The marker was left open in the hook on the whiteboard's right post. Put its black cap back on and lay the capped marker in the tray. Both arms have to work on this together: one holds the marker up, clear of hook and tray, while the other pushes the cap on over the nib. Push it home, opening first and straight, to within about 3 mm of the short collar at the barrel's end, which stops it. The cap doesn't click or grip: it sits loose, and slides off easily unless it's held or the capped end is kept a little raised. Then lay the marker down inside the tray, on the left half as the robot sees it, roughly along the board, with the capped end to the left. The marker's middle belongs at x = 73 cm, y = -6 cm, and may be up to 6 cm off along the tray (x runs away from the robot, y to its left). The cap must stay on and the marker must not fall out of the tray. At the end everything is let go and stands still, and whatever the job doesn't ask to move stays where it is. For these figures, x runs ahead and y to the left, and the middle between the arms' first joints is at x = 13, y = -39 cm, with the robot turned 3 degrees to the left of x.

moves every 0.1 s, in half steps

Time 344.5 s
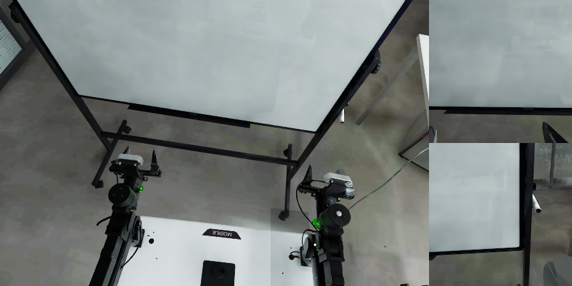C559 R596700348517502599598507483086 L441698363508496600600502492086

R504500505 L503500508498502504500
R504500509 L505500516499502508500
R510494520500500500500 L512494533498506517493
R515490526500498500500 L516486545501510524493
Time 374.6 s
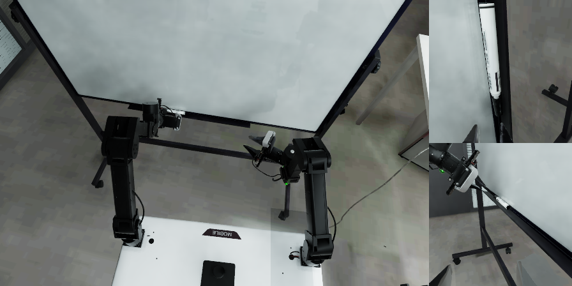C559 R538743399412497548548502588045 L444748437507563577483577438018

L455522536499502496489
L445532541496502495491
L453530535
L456530535499504496500
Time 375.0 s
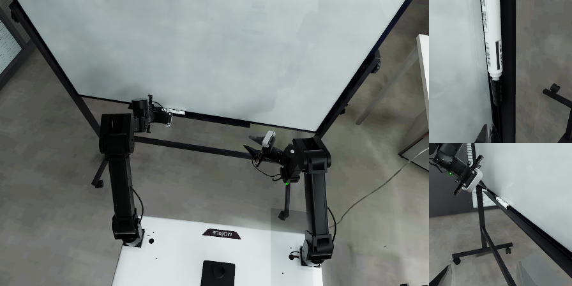C559 R538743399412497548548502588045 L433752445510563577485577438003

L457532539498504494500
L464528532498504494500
L477526527
L494528529
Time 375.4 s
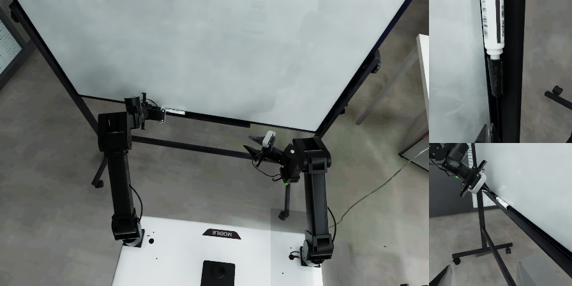C559 R538743399412497548548502588045 L426756452512563577487578438003

L505528526
L508528521
L514518512
L518512504
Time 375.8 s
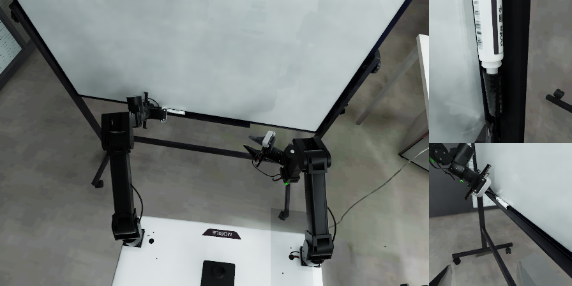C559 R538743399412497548548502588045 L427760455513563576486577438003

L516508501
L514508499
L513506498
L515506496
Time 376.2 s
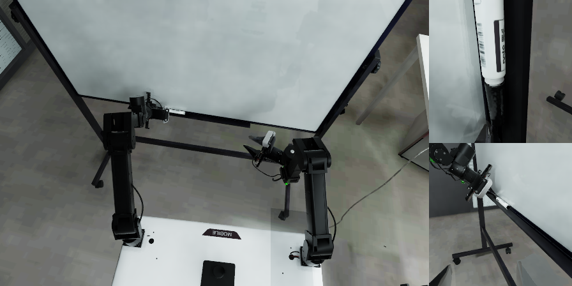C559 R538743399412497548548502588045 L430760455513563577486578439002

L513506498
L510506497
L504504495
L497502492
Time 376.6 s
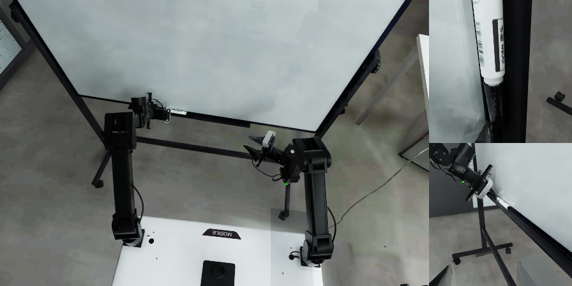C559 R538743399412497548548502588045 L431760455513563577486578439002

L492496486
L484484485
L494474479
L509472471
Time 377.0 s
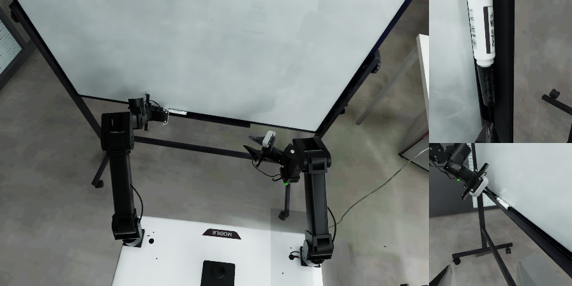C559 R538743399412497548548502588045 L429759451513564576487577437002

L534468465
L545466464
L546468468
L525480484
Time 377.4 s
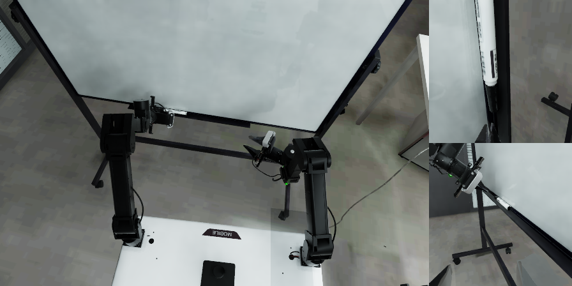C559 R538743399412497548548502588045 L437753443514564576485577438002

L516486488
L515486484
L521484484
L519484488
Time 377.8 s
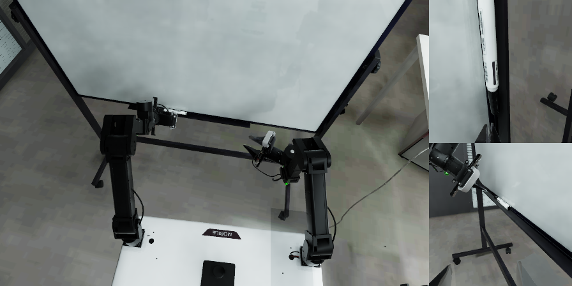C559 R538743399412497548548502588045 L440751440514564576485577438002

L511488492
L510490493
L511492494
L511492494
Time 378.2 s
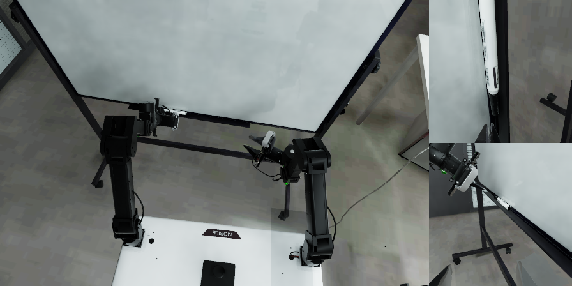C559 R538743399412497548548502588045 L443749438513564576486577438002

L511490494
L508492497
L503494500
hold
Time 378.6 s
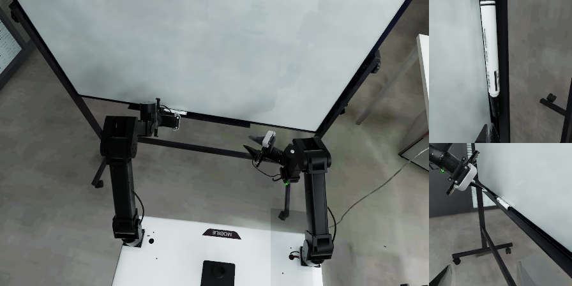C559 R538743399412497548548502588045 L444748437513564576486577438002

hold
hold
hold
hold
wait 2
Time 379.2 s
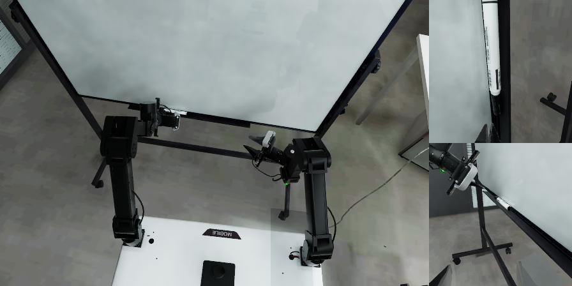C559 R538743399412497548548502588045 L444748437513564576486577438002

L502500499500500500528
L500500500500500500528
L500500500500500500516
hold
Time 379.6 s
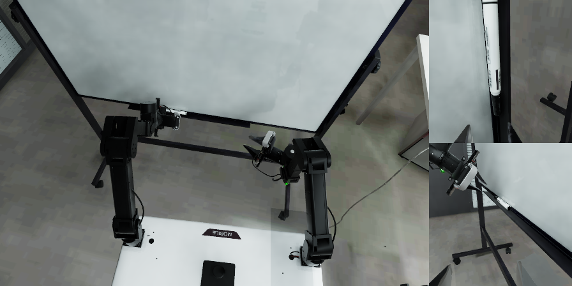C559 R538743399412497548548502588045 L444748437513564576486577438029

hold
hold
hold
hold
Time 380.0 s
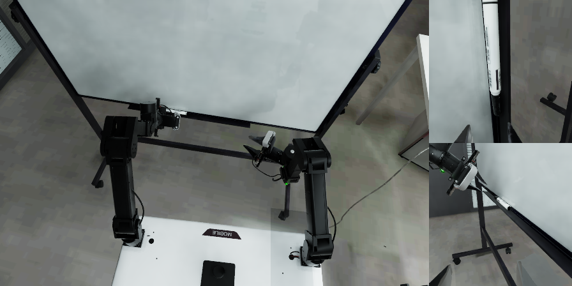C559 R538743399412497548548502588045 L444748437513564576486577438029

hold
hold
hold
hold
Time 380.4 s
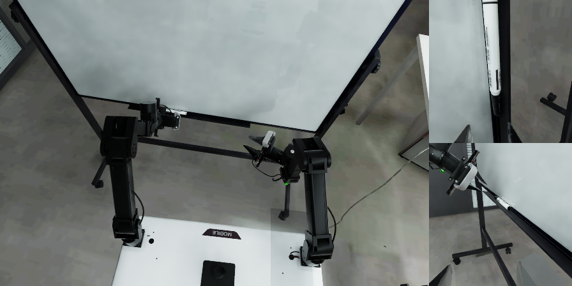C559 R538743399412497548548502588045 L444748437513564576486577438029

hold
hold
hold
hold
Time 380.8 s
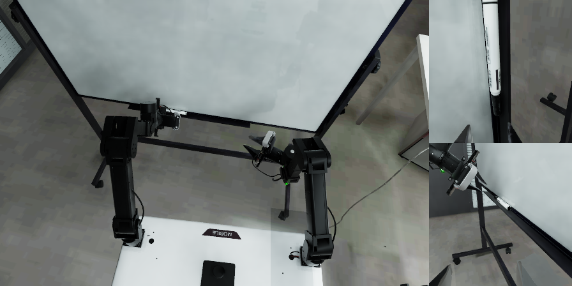C559 R538743399412497548548502588045 L444748437513564576486577438029

done
